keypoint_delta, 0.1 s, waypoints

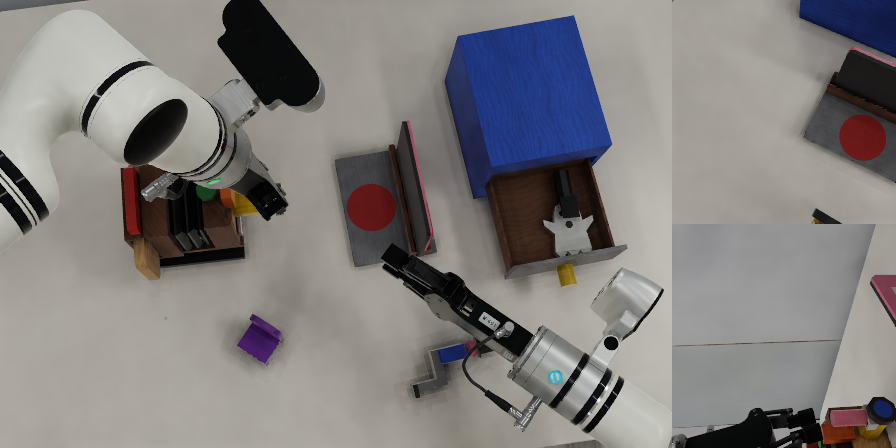R 59 761 163, -80 9 59, 8 100 -4, 27. L -68 757 243, 18 97 14, 58 1 -82, 24. Camera 921, 0 97 26, 100 0 0

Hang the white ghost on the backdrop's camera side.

R533488506512540518543547521 L470486451554476521565479518
